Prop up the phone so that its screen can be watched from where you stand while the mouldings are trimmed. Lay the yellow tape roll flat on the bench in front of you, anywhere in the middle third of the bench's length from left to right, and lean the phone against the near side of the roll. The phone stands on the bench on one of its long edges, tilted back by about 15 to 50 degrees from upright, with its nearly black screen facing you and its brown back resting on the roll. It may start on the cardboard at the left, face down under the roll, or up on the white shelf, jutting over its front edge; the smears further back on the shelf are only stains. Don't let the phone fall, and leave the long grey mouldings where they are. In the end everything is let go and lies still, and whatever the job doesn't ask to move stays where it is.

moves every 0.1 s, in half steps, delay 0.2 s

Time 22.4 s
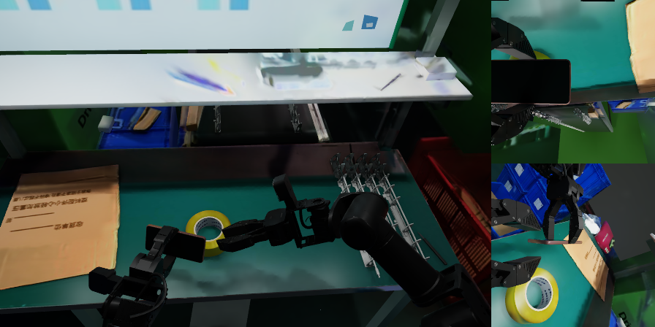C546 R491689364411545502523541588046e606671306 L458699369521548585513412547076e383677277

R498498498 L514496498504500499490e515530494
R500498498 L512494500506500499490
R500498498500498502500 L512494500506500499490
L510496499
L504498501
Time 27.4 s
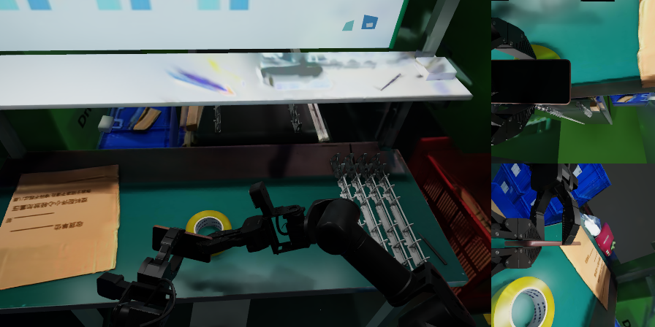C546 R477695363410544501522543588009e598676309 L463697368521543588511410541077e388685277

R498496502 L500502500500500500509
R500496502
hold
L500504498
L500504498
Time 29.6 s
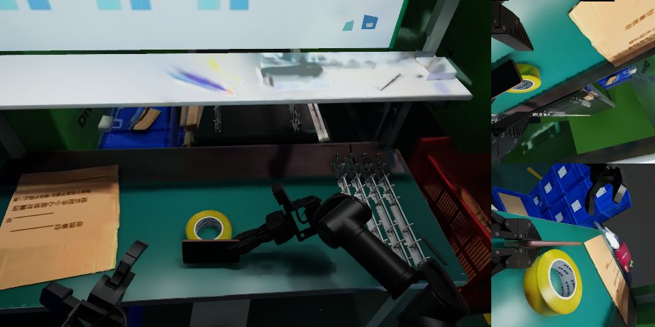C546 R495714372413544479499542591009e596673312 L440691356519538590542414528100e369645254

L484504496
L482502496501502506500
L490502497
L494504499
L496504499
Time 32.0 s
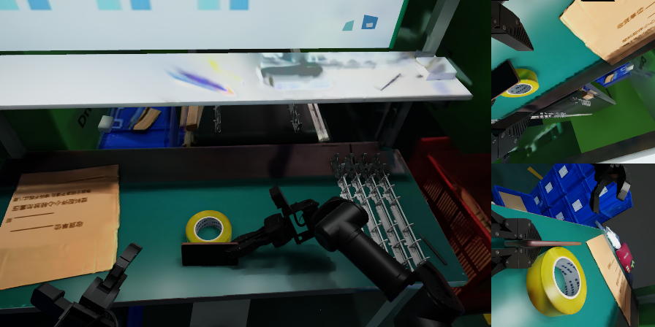C546 R494718372412543478498542591009e595674312 L437691355519538590547416526100e369638251

R500500500500500500492
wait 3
R500502500500500500524
R500502500500500500524
R502502500500500500520
R502502500500500500508
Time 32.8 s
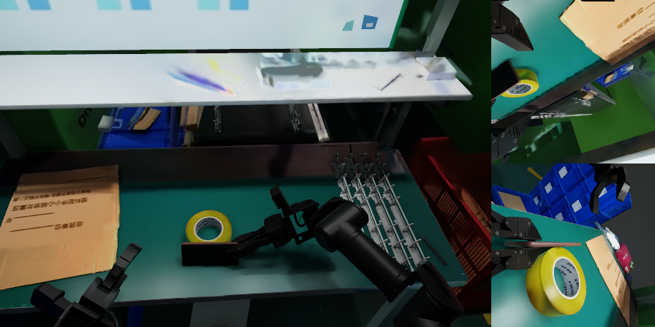C546 R494718372412543478497542591018e595675312 L437691355519538590547416526100e369638251

R502502502
R504504503
R504504503
R504504503
R523494507
R541484512
R560468521
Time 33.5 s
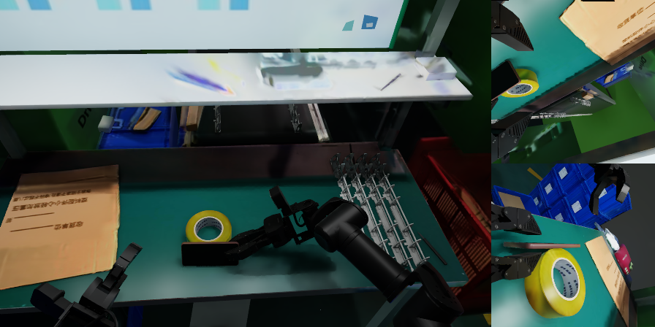C546 R494718371412542477496542591032e595674312 L437691355519538590547416526100e369638251

R565454523
R573442524
R575436525
R548458519
R516484512
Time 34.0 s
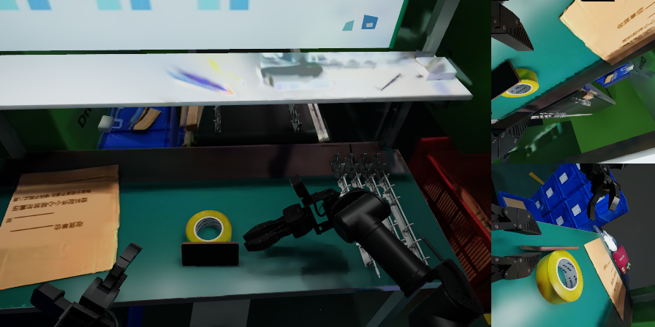C546 R509708375412542477496542591032e601669311 L437691355519538590547416526100e369638251

hold
hold
hold
hold
hold
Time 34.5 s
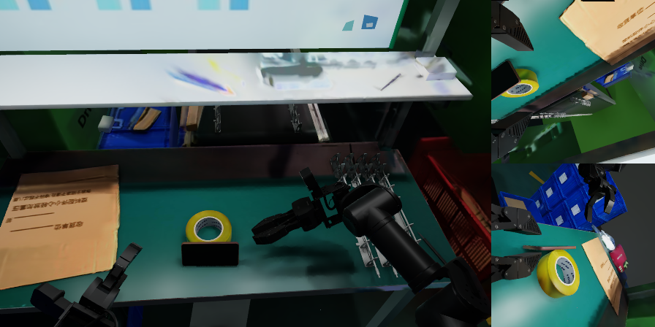C546 R513704377412542478497541591032e603667311 L437691355519538590547416526100e369638251

hold
hold
hold
hold
hold
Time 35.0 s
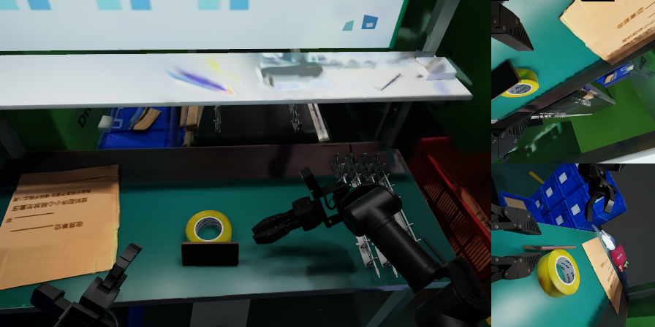C546 R513704377412542478497542591032e603666311 L437691355519538590547416526100e369638251

hold
hold
hold
hold
hold
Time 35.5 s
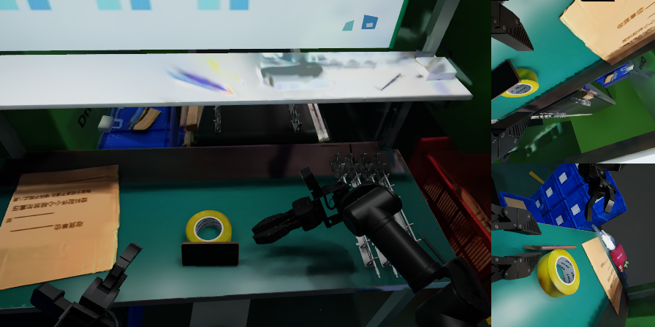C546 R513704377412542478497542591032e603666311 L437691355519538590547416526100e369638251

done
